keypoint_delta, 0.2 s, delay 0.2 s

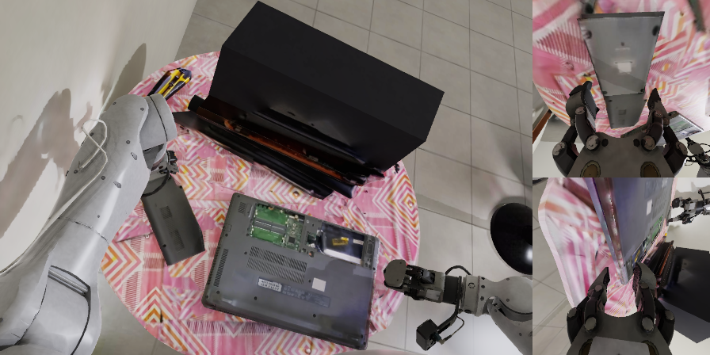R 512 833 163, -79 56 25, -48 -82 30, 42. L -8 855 347, 9 99 6, 88 -11 47, 89. Camera 868, 25 89 39, 96 -27 0

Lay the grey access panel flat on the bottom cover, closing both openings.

R500500500502503499498496502 L506500499472503485524496513
